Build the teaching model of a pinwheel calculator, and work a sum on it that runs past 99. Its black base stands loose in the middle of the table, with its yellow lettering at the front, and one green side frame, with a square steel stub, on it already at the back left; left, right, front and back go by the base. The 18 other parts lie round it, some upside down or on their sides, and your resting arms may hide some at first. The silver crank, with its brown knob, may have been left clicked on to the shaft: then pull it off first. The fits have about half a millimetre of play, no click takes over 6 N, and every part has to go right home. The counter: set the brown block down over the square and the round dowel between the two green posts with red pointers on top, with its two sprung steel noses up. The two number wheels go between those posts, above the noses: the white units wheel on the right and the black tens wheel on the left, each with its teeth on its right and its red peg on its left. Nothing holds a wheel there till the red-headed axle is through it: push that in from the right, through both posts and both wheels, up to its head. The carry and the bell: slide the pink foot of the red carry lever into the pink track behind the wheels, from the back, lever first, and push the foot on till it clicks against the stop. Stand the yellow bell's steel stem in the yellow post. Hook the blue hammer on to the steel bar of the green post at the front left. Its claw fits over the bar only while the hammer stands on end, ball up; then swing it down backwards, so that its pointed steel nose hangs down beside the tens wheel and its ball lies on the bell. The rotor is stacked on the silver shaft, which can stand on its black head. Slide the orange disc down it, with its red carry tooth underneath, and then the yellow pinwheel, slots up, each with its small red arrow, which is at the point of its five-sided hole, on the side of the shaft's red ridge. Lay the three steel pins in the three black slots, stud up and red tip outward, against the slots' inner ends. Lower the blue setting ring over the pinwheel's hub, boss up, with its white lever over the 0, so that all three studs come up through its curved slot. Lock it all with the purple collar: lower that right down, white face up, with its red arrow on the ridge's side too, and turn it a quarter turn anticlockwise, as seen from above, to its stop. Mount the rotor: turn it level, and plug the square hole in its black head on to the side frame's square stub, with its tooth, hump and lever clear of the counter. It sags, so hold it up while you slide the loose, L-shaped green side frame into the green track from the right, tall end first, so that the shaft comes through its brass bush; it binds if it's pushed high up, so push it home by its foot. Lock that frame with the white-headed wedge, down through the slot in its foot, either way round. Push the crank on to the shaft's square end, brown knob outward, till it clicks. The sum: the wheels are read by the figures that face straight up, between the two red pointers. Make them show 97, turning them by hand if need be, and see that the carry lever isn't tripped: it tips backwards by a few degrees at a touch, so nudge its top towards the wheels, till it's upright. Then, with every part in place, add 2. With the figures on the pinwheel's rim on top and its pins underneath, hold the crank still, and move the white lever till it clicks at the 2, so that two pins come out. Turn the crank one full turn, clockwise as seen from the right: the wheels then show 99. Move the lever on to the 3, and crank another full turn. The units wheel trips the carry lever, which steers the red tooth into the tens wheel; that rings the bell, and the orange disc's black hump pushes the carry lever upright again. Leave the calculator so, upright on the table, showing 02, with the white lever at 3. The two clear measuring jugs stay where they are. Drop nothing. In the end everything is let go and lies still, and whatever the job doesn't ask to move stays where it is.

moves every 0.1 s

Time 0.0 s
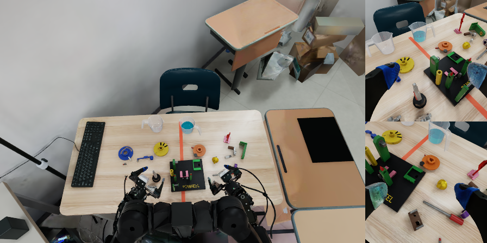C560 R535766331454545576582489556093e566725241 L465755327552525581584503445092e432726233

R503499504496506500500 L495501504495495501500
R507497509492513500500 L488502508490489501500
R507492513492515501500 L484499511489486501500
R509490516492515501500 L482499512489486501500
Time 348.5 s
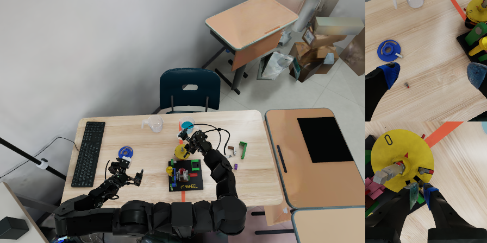C560 R503791369477596512558504581006e536723317 L436763337530566569592500460091e404690267

hold
hold
hold
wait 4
R498501499500499499494
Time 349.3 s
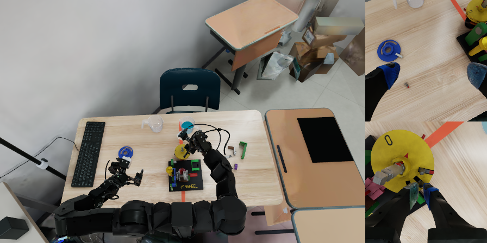C560 R503792369477597512558504581006e536723317 L436763337530566569592500460091e404690267

R497502498
R497502498
R498501499
R498501499
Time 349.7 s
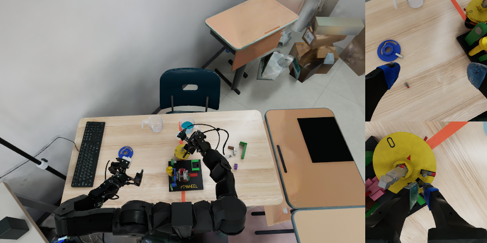C560 R502792369477597512557504582006e535723317 L436763337530566569592500460091e404690267

R497501499
R498501499
R498501499
hold
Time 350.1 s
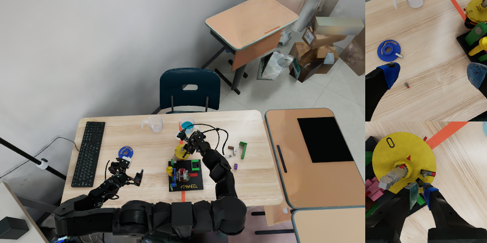C560 R501792369478597512557503582006e535723317 L436763337530566569592500460091e404690267

hold
R497501499
R495501498
R496501498
R498501498
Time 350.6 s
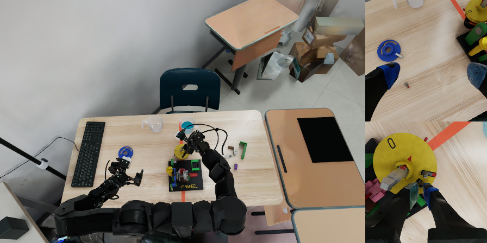C560 R501792370478597513558503582006e534723317 L436763337530566569592500460091e404690267

R499501498
R499501498
R499501498
R499501498
R500501498
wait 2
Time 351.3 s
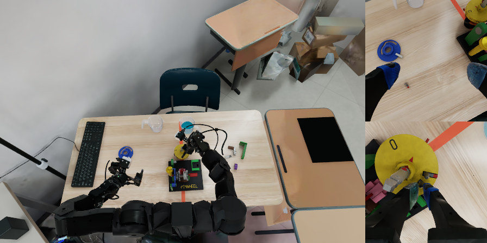C560 R500792369477597513557503582006e534723317 L436763337530566569592500460091e404690267

hold
R502499501500500500514
R503497503500500499513
R502496503501500499509
R503496504
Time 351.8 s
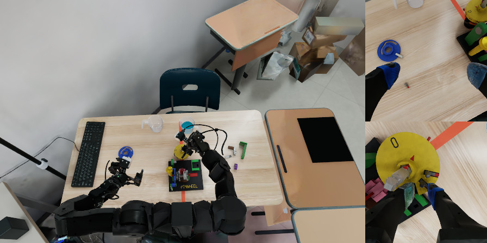C560 R500792369477597512557503582018e534724317 L436763337530566569592500460091e404690267

R500496504
R502497504
R502497504
R502497504
R502497504
R501498502
hold
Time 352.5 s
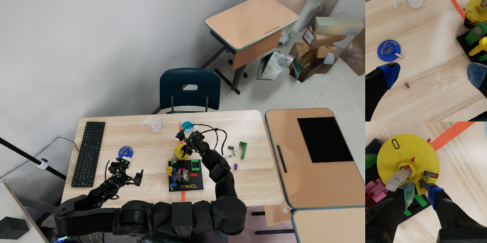C560 R500791369477597512557503582018e535724317 L436763337530566569592500460091e404690267

hold
hold
hold
R504492499 L490511497498502501460
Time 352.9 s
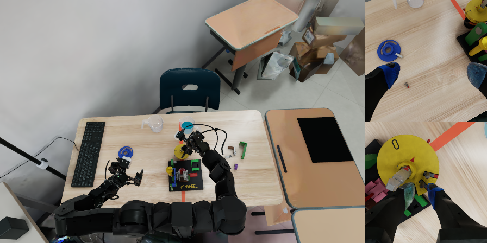C560 R500791369478597512557502582018e536724316 L436763337531566568591499459085e404690267

R507483497 L480522494497503502460
R506481498 L475525494496502503460
R509481493502502502500 L476526492496502503464
R515478489505506504500 L474526493497502503477
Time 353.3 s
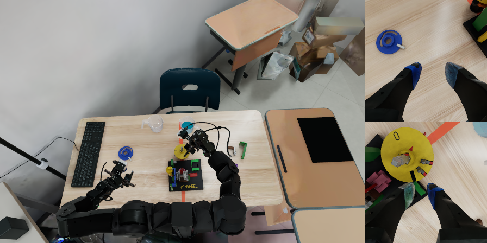C560 R505783368478596516560501580018e545725314 L428772334532570564589500455029e404695267

R518479489505506505500 L476525492497502502491
R518481486506505506540 L477524494498501502500
R521482484507506507540 L478525496498501502500
R526484481507507506540 L478526496497502501500
